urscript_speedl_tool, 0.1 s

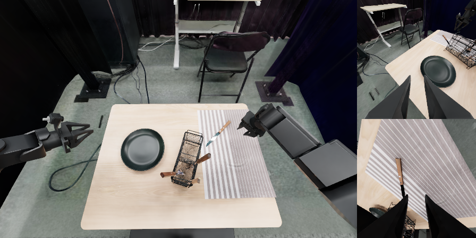R 299 608 291, -23 97 8, 71 22 -67, 35. L -344 498 243, 66 47 59, 67 0 -74, 28. Base. Camera 701, 0 87 50, 100 0 0

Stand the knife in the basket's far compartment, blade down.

speedl(in_tool([0.000, 0.000, 0.000, 0.00, 0.00, 0.00]), a=5) # right
rq_move(162) # right
speedl(in_tool([0.000, 0.000, 0.000, 0.00, 0.00, 0.00]), a=5) # left
rq_move(182) # left
set_base([0.051, 0.003, 0.00])
